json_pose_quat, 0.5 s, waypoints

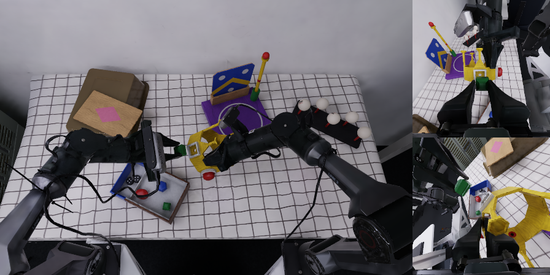R 234 -17 192, -8 76 -65, 75 -38 -54, 5. L 242 68 238, 21 -78 -59, -98 -18 -12, 25. Camera 0 3 850, 41 -2 -91, -1 -100 1
{"right": {"position": [0.234, -0.017, 0.192], "rotation": [0.396, -0.819, -0.391, -0.141], "gripper": 0.005}, "left": {"position": [0.242, 0.068, 0.238], "rotation": [0.247, 0.667, -0.592, 0.378], "gripper": 0.025}}

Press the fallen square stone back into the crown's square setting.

{"right": {"position": [0.229, -0.011, 0.200], "rotation": [0.413, -0.811, -0.388, -0.145], "gripper": 0.000}, "left": {"position": [0.247, 0.058, 0.234], "rotation": [0.243, 0.666, -0.591, 0.385], "gripper": 0.009}}
